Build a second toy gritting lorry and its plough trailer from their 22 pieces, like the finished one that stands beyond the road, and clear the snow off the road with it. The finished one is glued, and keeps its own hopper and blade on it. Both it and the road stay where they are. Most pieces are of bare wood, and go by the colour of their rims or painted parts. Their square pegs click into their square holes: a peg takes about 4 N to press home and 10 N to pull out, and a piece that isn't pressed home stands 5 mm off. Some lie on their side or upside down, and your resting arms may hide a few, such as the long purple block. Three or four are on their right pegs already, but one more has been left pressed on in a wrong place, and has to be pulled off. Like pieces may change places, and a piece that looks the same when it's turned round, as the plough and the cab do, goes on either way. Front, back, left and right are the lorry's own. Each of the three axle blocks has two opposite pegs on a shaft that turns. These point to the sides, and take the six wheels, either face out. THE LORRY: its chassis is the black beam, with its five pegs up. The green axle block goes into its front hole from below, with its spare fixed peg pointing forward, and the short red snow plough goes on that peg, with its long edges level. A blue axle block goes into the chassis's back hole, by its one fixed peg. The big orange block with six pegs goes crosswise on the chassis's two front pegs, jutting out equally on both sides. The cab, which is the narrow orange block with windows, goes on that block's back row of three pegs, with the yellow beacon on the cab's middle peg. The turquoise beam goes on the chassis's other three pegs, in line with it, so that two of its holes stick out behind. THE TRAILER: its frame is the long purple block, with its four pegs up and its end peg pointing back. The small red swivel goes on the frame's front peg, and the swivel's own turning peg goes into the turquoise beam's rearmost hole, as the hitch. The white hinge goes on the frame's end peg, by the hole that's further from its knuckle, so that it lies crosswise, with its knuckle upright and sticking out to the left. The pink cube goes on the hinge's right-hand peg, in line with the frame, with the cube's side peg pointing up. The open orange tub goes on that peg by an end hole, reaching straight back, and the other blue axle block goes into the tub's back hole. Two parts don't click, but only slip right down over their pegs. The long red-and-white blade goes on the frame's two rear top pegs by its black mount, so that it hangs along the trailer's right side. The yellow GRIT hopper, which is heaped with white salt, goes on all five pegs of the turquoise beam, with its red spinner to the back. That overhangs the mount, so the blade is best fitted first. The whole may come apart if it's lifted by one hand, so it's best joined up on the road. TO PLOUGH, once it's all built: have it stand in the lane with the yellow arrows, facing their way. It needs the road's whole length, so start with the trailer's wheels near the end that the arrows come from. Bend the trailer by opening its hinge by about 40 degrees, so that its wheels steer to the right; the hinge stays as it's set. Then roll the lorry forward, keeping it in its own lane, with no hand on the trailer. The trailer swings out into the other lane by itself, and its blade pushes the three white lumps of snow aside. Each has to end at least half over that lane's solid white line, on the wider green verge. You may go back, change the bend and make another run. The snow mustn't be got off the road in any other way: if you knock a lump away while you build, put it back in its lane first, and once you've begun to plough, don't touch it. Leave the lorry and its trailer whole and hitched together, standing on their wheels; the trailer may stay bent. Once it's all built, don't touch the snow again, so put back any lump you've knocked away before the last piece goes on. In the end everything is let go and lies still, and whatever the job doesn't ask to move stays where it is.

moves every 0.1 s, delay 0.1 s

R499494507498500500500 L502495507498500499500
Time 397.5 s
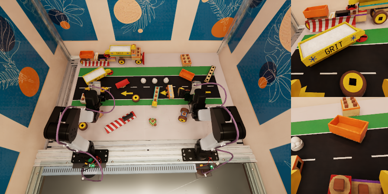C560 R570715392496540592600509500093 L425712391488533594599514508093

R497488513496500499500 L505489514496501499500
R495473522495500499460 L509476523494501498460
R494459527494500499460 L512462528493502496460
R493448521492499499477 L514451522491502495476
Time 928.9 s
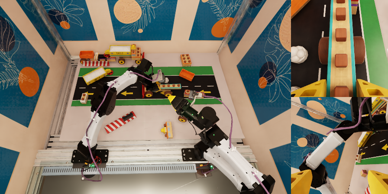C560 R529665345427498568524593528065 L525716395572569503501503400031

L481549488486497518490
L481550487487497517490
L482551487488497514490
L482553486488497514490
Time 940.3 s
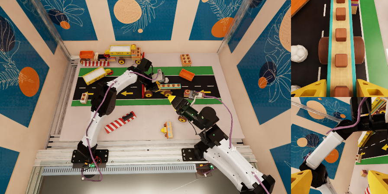C560 R529665345427498568524593528065 L524716395572570502502501400031

L497512498498499504490
L494520497496499506490
L491527495495498508490
L488534493493498510490
L486541490492498512490
L483546489491497514490
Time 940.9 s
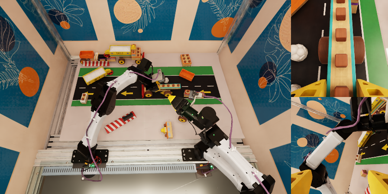C560 R529665345427498568524593528065 L524716395571570502502501400031

L481551487489497515490
L481551487488497515490
L482551488487497515490
L482551488487497513490
L482552487488497512490
L481551487490497513490
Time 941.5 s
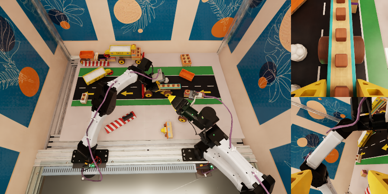C560 R529665345427498568524593528065 L524716395571571501502500400031

L481551487491497514490
L481551486492498516490
L481550486493498517490
L481551486493498516490
L480551486493497515490
L479552487493497513490
L479552487492497512490
L480551486490497514490
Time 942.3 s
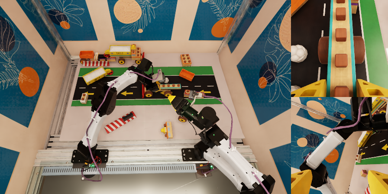C560 R529665345427498568524593528065 L525716395572570502501502400031

L480550487488497516490
L480549487487497517490
L480549488486497518490
L480550487488497516490
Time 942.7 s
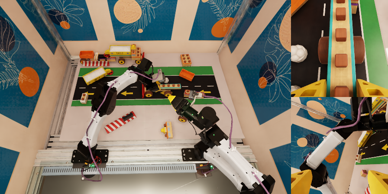C560 R529665345427498568524593528065 L525716395571571501501500400031

L480551486491497514490
L474561482489496517490
L468571478487496521490
L468570478486496522490
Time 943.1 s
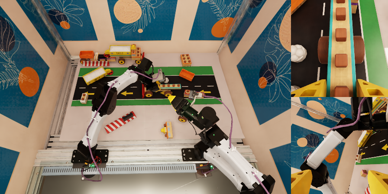C560 R529665345427498568524593528065 L525716395571571501501500400031

L468569478486496522490
L468569478486496522490
L468569478486496522490
L468569478486496522490
L469569478486496522490
L468569478486496522490
L468569478486496522490
L468569478486496522490
L468569478486496522490
L469569478486496522490
L468569478486496522490
L468569478486496522490
L500500500500500500490
hold
L499503500
L498505499
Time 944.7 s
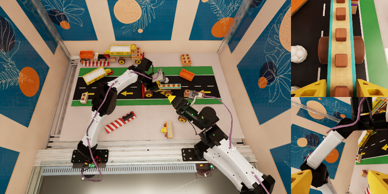C560 R529665345427498568524593528065 L525716395571570501501500400031

L498505499
L498504500500499501490
L499504500
L499505499
L498504500
L499504500
L499504500
L498504500
L499504500
L499504499
L499504500
L498504500
L499504500
L499504500
L498504500
L499504499
L499504500
L499504500
L499505500
L499505500
L499504500
L499504500
L498504500
L498505500
L499504500
L499504500
L499504500
L498505500
L499505500
L499493500500500500490
L500482500
L500478500
L500475500
L500481498
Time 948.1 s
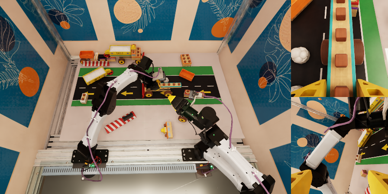C560 R529665345427498568524593528065 L525712395571570502501501400031

L499485497
L499488498
L500490499
L501491499
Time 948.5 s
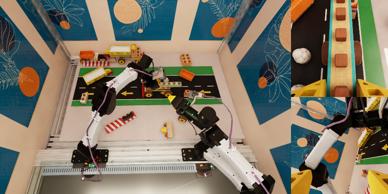C560 R529665345427498568524593528065 L525710395570571501501500400031

L501491500
L501491500
L501491500
L501491500
L501491500
L501491500
L501491500
L501491500
L501491500
L501492500
L501493500
